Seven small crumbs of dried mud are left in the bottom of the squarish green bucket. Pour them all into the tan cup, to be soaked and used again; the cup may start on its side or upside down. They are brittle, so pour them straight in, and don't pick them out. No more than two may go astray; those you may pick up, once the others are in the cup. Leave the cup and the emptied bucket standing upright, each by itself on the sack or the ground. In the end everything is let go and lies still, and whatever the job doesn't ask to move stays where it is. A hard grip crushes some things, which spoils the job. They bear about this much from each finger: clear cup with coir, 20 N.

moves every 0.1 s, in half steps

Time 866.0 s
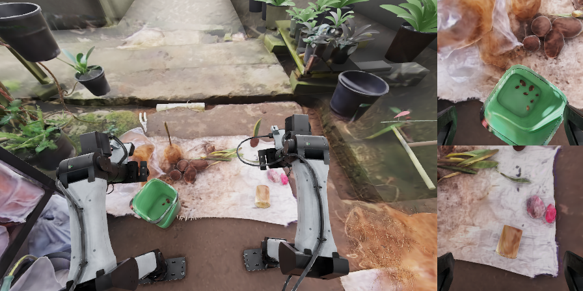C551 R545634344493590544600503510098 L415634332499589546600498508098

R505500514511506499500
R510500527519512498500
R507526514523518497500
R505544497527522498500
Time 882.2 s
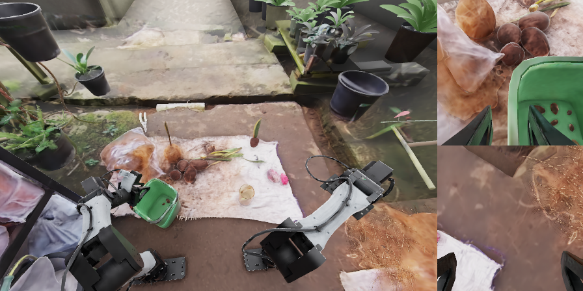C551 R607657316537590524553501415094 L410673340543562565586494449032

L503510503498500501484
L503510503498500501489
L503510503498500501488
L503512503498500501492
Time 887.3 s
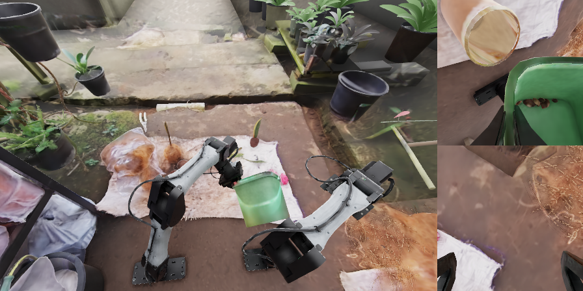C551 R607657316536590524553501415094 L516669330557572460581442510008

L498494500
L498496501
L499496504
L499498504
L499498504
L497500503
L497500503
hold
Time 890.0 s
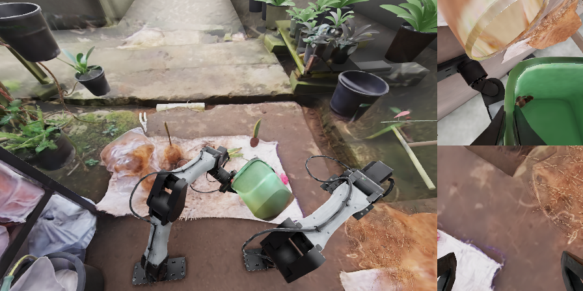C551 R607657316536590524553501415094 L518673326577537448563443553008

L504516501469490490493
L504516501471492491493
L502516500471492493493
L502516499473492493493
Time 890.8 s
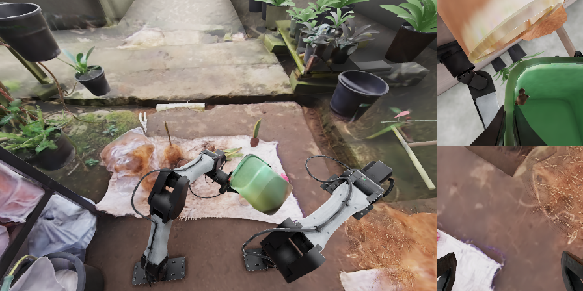C551 R607657316536590524553501415094 L519673327583523449555447565008

L501516502475492492493
L500514502475492492493
L501510502479494493493
L502510500479494493493
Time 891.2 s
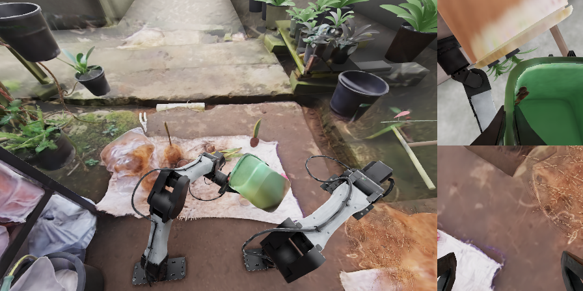C551 R607657316536590524553501415094 L519674327585517450551449570008

L500512498481496495493
L497514495480496497493
L499508498484498496493
L499510498486498499493
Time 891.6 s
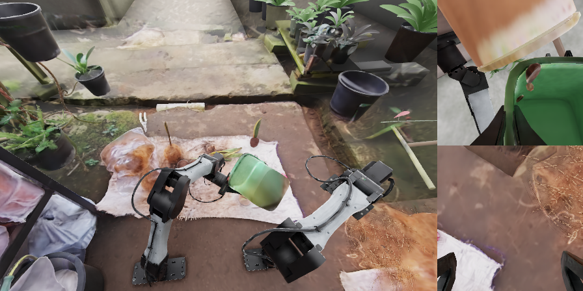C551 R607657316536590524553501415094 L518675327586514450549452572008

L499510496488498499493
L499512496488498499493
L499512496488498499493
L499506498492500500493
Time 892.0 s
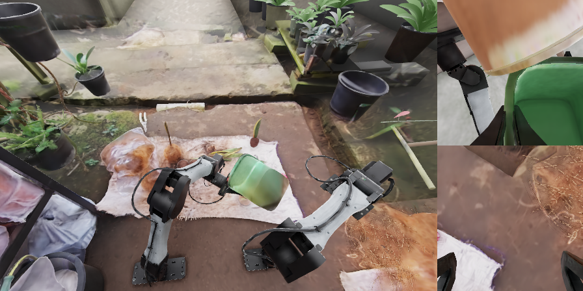C551 R607657316536590524553501415094 L518675327586512451549454574008

hold
L500504500
hold
hold
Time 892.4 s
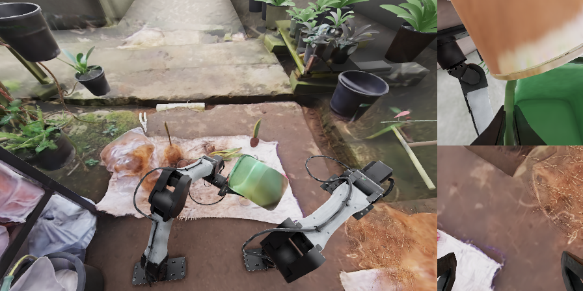C551 R607657316536590524553501415094 L518676326586511450549456575008

L501498502
hold
hold
hold
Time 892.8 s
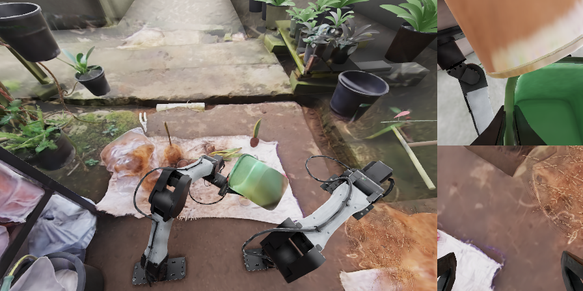C551 R607657316536590524553501415094 L518676327586511450549455575008

hold
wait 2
L492494490502502509493
L484490480502506517493
L486478482519512525493
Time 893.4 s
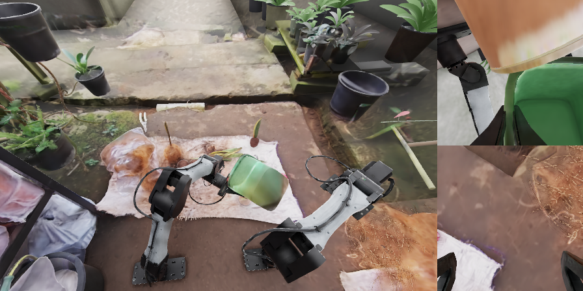C551 R607657316536590524553501415094 L518675326585513449551457575008

L488468489538520530493
L488472491553526534493
L487478486561530536493
L480494483563532538493
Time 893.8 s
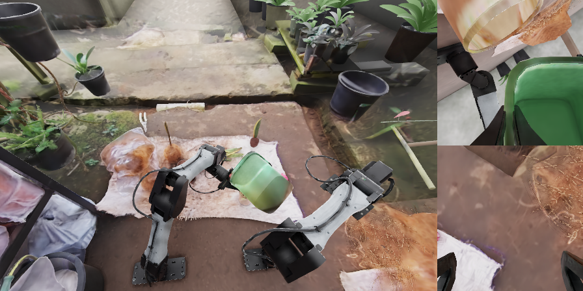C551 R607657316536590524553501415094 L517671329578534448562448559008

L480498481567534537493
L478496490572534534493
L475492502575534531493
L466486514578534525493
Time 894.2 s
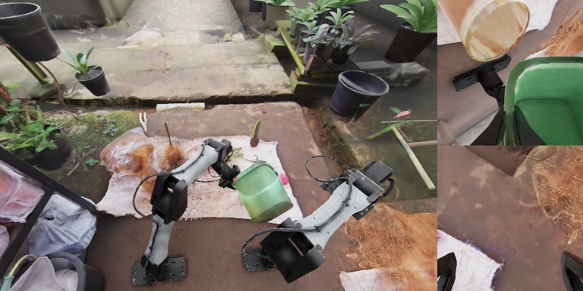C551 R607657316536590524553501415094 L516671330564559451576443530008

L457482522581534522493
L413476528580526520493
L375468533578520517493
L345464536576516517493
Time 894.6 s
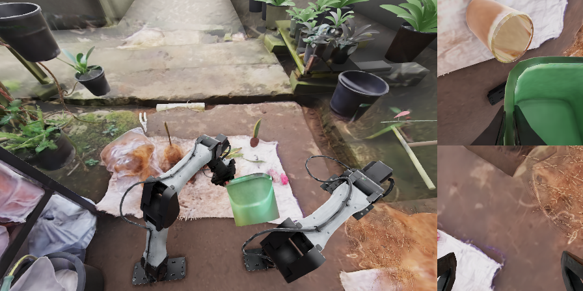C551 R607657316536590524553501415094 L505667333555577467582442501008

L332464547577512515493
L336472546579514515493
L340478539578516517493
L343480534579518515493
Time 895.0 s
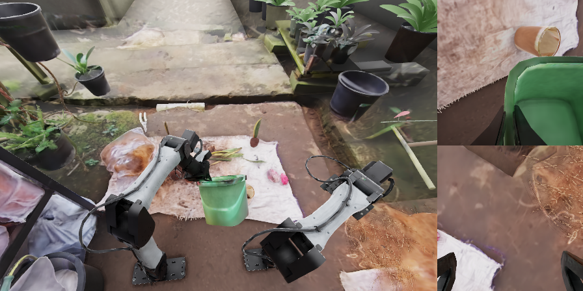C551 R607657316536590524553501415094 L479662338552585493583448481008

L345478534581518516493
L346480532583518516493
L348482531584520517493
L348486524584520519493
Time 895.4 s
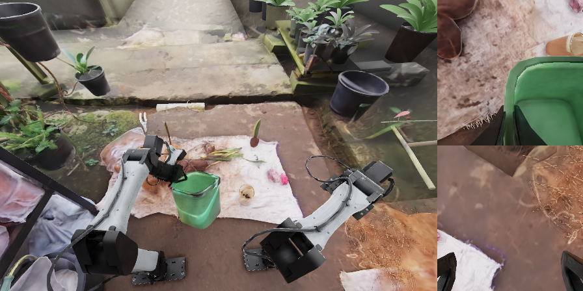C551 R607657316536590524553501415094 L453659341550584522584460462008

L351488521584520519493
L355494514580516518493
L357498510576514519493
L370504503564508518493
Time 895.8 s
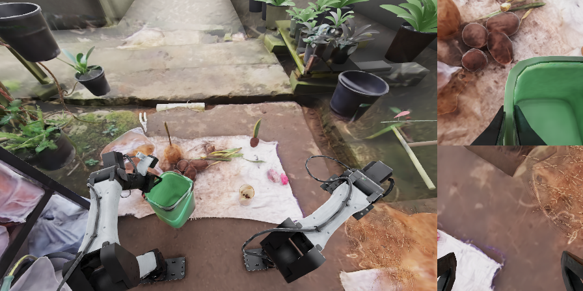C551 R607657316536590524553501415094 L427660341545575549586478453008

L381508500553504517493
L415504502541504516493
L441502506532502514493
L472510512522504512493
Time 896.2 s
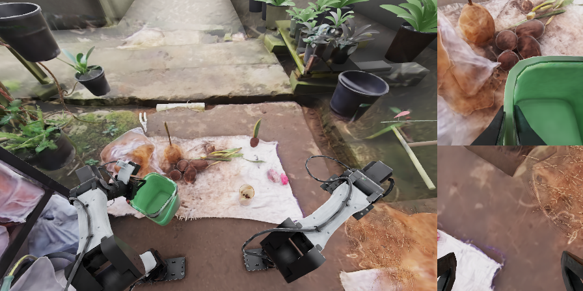C551 R607657316536590524553501415094 L412661340541567562587492452008

L487522511513504507493
L494534509507502506493
L494540507505500505493
L495540505503498505493
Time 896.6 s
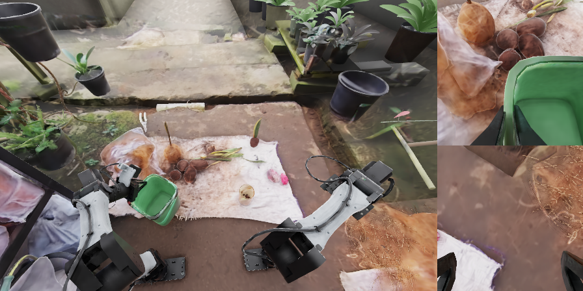C551 R607657316536590524553501415094 L412666340542565563586493450008

L495538505503498505493
L493532504503498505493
L495530503
L495526503
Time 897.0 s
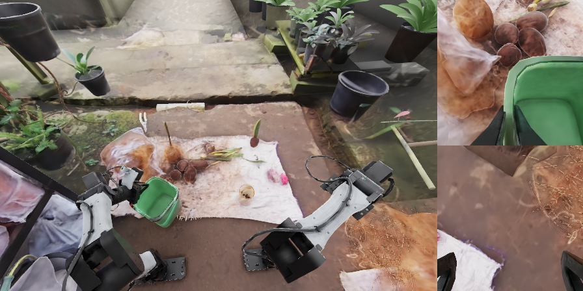C551 R607657316536590524553501415094 L412670340542566563586492450008

L496522501501498502493
L495514503
L495510503
L495508503
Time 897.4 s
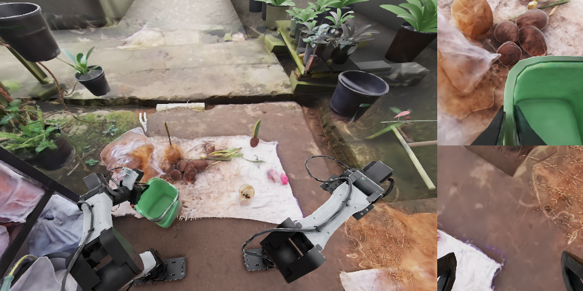C551 R607657316536590524553501415094 L412672340543565563586492449008

L496508501
L496508501
L496508501
L496506501
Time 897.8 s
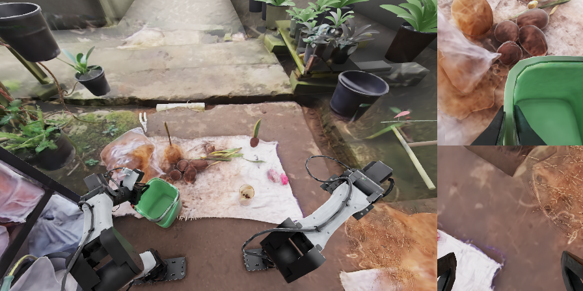C551 R607657316536590524553501415094 L412673340543565563586493449008

L496502501
hold
L498500500500498502514
L499500498498498501511
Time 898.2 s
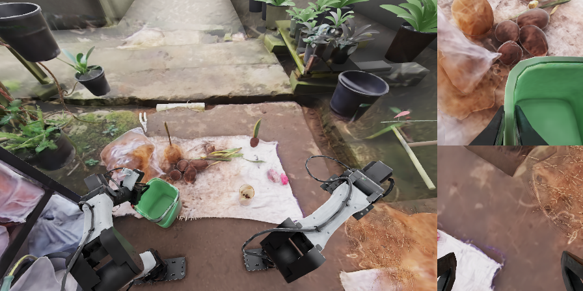C551 R607657316536590524553501415094 L412673340542565563586493450014

L504498493496498501513
L507494487494500499500
L516482475489502495509
L524474463484504490507
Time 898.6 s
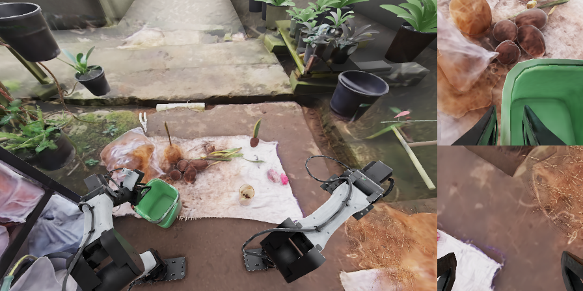C551 R607657316536590524553501415094 L413672338543566562586490450027

L511426464489504493521
L496384466496504499518
L482366473503504505509
L482374473505504505500
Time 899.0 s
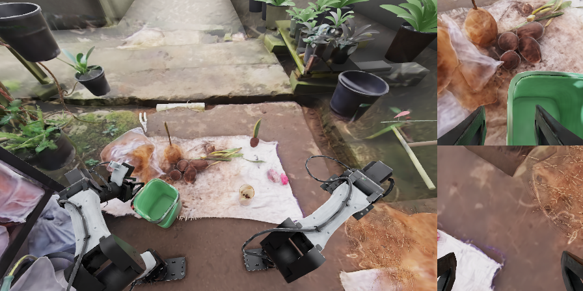C551 R607657316536590524553501415094 L408654337540565564587493452046

L492416473501504502500
L499450479498504500500
L508484483493504496500
L507496489493504494500
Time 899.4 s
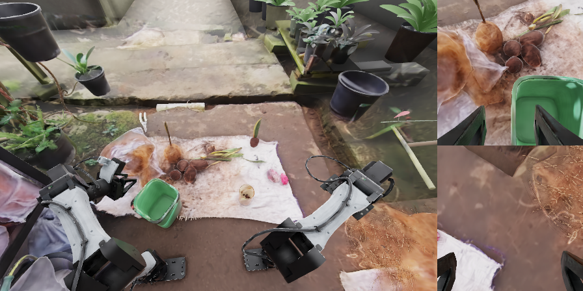C551 R607657316536590524553501415094 L407645334539565565588496452046

L506500493495504497500
L503498495
L503496497
L503496497
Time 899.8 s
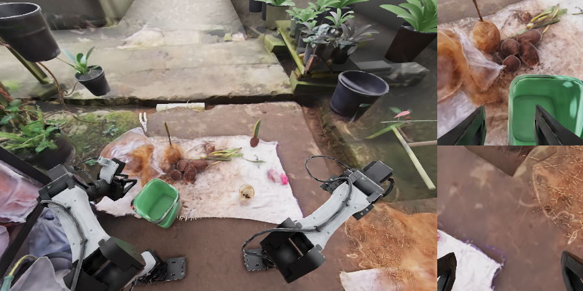C551 R607657316536590524553501415094 L407645334540565564587494451046

L502498499
hold
hold
hold
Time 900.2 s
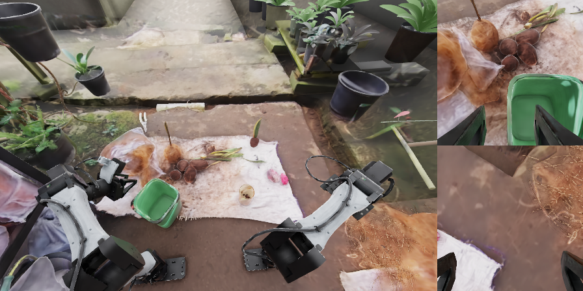C551 R607657316536590524553501415094 L407645334541566563587494451046

hold
hold
hold
hold
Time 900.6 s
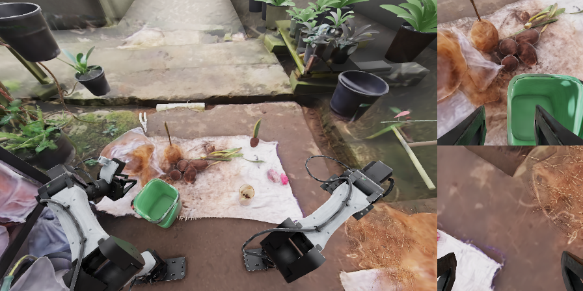C551 R607657316536590524553501415094 L408645334541566563587494451046

hold
hold
hold
hold
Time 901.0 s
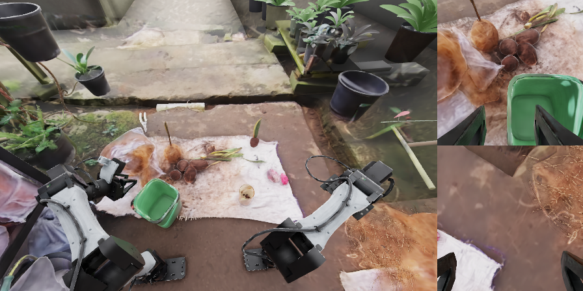C551 R607657316536590524553501415094 L408645334541566563587494451046

hold
hold
hold
hold
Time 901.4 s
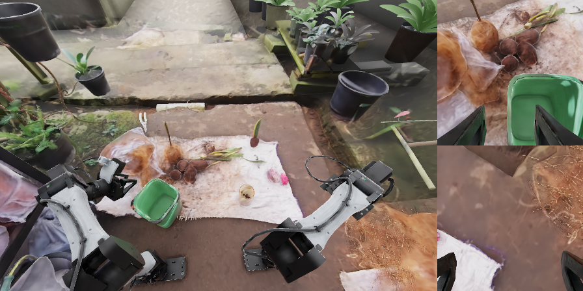C551 R607657316536590524553501415094 L408645334541566563587494451046

done
